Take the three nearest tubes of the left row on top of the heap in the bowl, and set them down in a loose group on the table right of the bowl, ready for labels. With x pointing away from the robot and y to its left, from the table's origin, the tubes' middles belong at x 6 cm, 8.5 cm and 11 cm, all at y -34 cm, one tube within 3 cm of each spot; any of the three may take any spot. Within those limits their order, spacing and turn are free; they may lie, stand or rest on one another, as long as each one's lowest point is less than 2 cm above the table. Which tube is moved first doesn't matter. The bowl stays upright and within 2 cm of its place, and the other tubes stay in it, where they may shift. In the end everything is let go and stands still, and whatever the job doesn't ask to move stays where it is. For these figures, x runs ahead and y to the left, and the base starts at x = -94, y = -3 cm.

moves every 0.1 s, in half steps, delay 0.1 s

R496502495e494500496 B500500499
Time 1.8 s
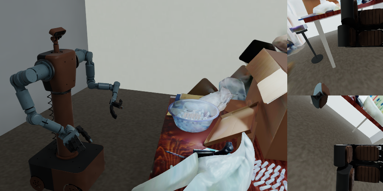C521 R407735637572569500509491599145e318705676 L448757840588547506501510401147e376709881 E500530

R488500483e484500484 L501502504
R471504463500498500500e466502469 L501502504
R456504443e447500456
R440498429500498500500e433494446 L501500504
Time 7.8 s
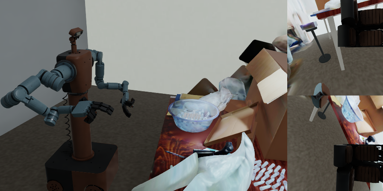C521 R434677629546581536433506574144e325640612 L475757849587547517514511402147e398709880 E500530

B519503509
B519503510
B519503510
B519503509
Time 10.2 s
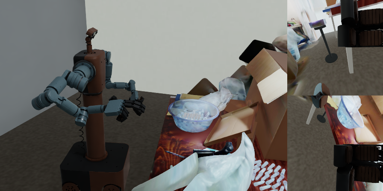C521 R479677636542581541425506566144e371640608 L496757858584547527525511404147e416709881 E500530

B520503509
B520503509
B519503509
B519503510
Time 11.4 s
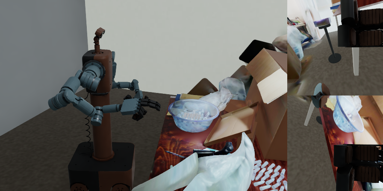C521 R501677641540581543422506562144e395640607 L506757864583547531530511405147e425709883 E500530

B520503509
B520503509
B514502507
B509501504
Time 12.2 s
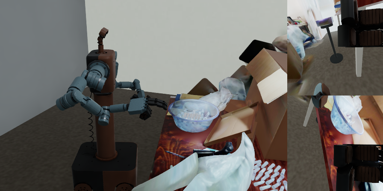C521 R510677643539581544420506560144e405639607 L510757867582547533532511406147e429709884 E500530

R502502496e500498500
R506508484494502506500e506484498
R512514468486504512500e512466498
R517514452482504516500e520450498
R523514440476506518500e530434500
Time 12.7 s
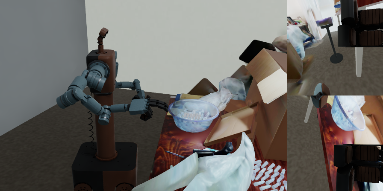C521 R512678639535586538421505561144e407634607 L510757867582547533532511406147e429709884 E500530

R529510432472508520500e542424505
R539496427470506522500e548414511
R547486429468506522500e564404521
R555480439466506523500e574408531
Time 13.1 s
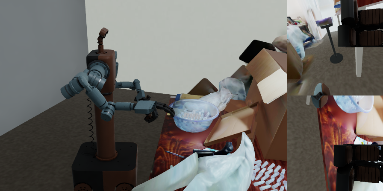C521 R519679623521596517424505565144e416618609 L511757867582547533532511406147e429709884 E500530

R567466455470504520500e581412543
R580458477472502518500e589418557
R592454505472500514500e597428567
R599456536476496512500e599440578
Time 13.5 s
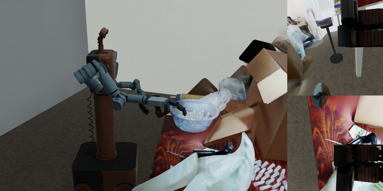C521 R535671614507600495425509566144e434599619 L511757867582547533532511406147e429709884 E500530

R601464570482494512500e597452589
R602474600488490512500e595464597
R594488631494486510500e588478601
R582502649496486510500e582492601
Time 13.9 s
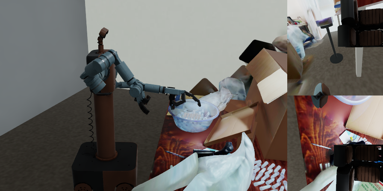C521 R556664631498599484421509561144e455590638 L511757867582547533532511406147e429709884 E500530

R568518665500484512500e572500601
R553528671506484512500e559508597
R534534670508484512500e549514591
R518538660508484512500e539516581
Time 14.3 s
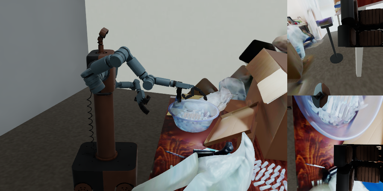C521 R570668666491599486414500552144e469590659 L510757867582547533532511406147e429709884 E500530

R506536642508486512500e529516570
R499532616506488510500e521516556
R495524584506492508500e512512540
R495514548504496504500e506506522
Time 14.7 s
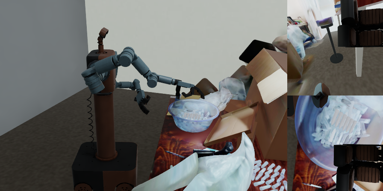C521 R572675695484598490410490543144e475593673 L510757867582547533532511406147e429709884 E500530

R498506518e502504508
hold
hold
hold
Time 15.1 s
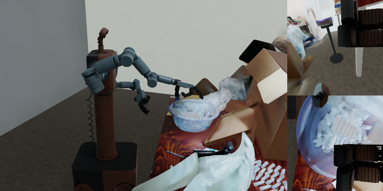C521 R571677699483598491410489542144e477595675 L510757867582547533532511406147e429709884 E500530

hold
R508528496e514520500
R520588488500502500500e542566503
R520634484e554598505
R508616490e540584505
R500554496e516538502
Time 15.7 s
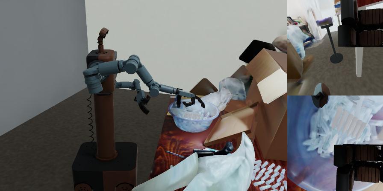C521 R574695696484598492410489543144e484606676 L510757867582547533532511406147e429709884 E500530

R498510500
hold
hold
hold
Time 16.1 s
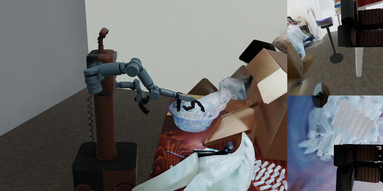C521 R574699696483598491410488543144e485611676 L510757867582547533532511406147e429709884 E500530

hold
R502504502500502500474
R502508502500502500474
R500510502500500500474
R500510502500498500477
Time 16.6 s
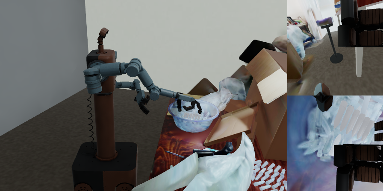C521 R575700697483598491411489543106e486611677 L510757867582547533532511406147e429709884 E500530

R500510502500500502472
R500508502500500502477
R500510502
R500514500
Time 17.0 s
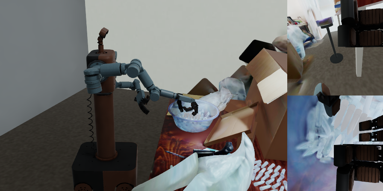C521 R575702697483598491410488543064e486613677 L510757867582547533532511406147e429709884 E500530

R500512500
R500508500
R512502498
R522498494
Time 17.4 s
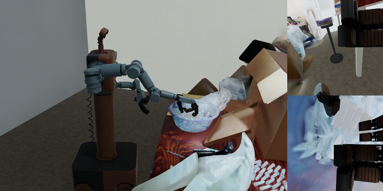C521 R576703697483598492410488543063e487614677 L510757867582547533532511406147e429709884 E500530

R516498494
R516500494
R522500492
R524504492
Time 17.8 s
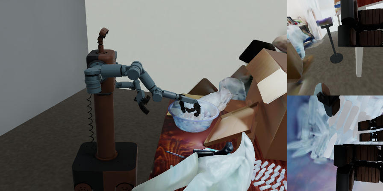C521 R580703696483598492410488543063e487616677 L510757867582547533532511406147e429709884 E500530

R522506492
R512492496
R502480498
R494488502500504496500
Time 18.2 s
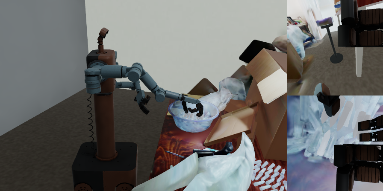C521 R583702695483598491410488543064e488618676 L510757867582547533532511406147e429709884 E500530

R488500506500506492500
R486506510502504492500
R488504508502504492500
R490504506500504494500
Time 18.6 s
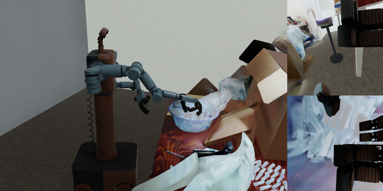C521 R581701696488599493411493546065e488617678 L510757867582547533532511406147e429709884 E500530

R490504506500502496500
R492504504500502496500
R492504504500502496500
R492504504500502496500
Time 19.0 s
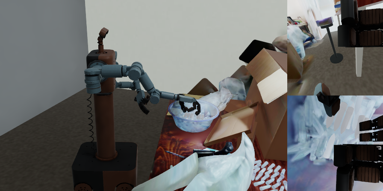C521 R579702697492599493412497548065e488618680 L510757867582547533532511406147e429709884 E500530

R494502504500502496500
R494502504500502496500
R494504502
R496504502502502498500
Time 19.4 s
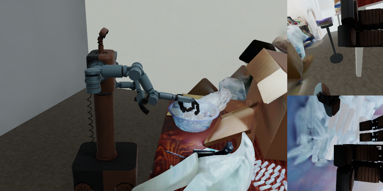C521 R578702697495600493413499549065e488619681 L510757867582547533532511406147e429709884 E500530

R496502502
R494502504500502498500
R496500502
R496502504500502498500
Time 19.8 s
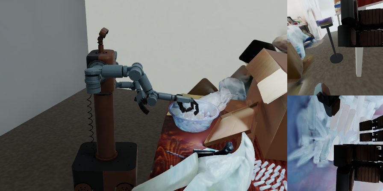C521 R577702698497600494414500551065e488619682 L510757867582547533532511406147e429709884 E500530

R496502502
R494504502500500498500
R496502502500502496500
R496502502
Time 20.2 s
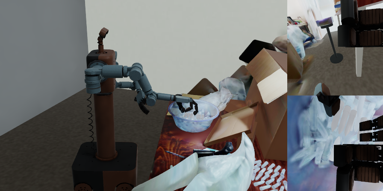C521 R576702698499600494414502552065e488620682 L510757867582547533532511406147e429709884 E500530

R496502504
R498502502500502498500
hold
hold
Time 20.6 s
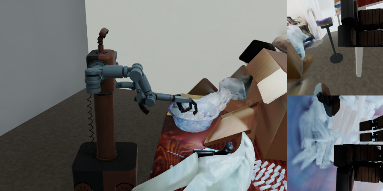C521 R576703699500600494415504553065e488621683 L510757867582547533532511406147e429709884 E500530

hold
hold
R500506502500494500506
R504512502502488502506
R502518498500494502500
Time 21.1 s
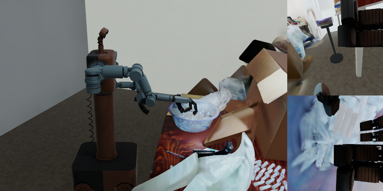C521 R576704700500600494413503550068e488621683 L510757867582547533532511406147e429709884 E500530

R500520496
R500518500
R500514500
R502510500500500498493
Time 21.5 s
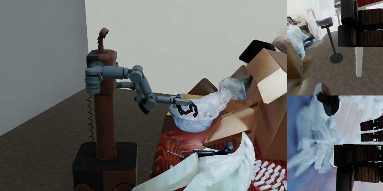C521 R576707699499600494413502549069e489624682 L510757867582547533532511406147e429709884 E500530

R504506500500500498493
R504506502500500498491
R504506502500500498494
R502508500
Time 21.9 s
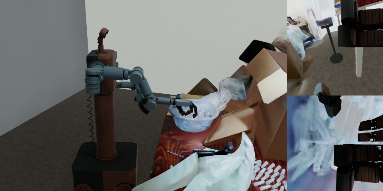C521 R577709699501600494413504549057e489626682 L510757867582547533532511406147e429709884 E500530

R500510500
R500508500500500500492
R498504500500500500492
hold
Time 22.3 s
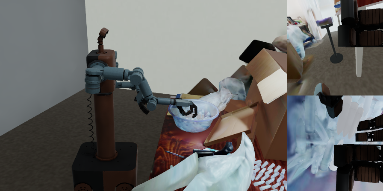C521 R578709699503600495413505549049e489628683 L510757867582547533532511406147e429709884 E500530

R498504500
R500504500
hold
R498500500
